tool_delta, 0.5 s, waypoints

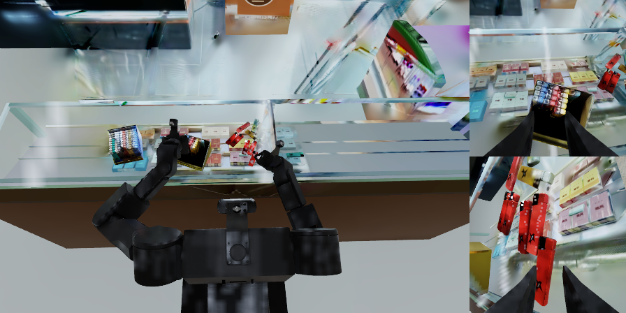R 124 1160 651, -51 65 57, 72 68 -13, 28. L -206 1003 651, 12 64 76, 99 -7 -9, 33. Camera 1181, 1 87 49, 100 -1 0

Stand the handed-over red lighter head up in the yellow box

R503502453494504495502 L500500500500500500501
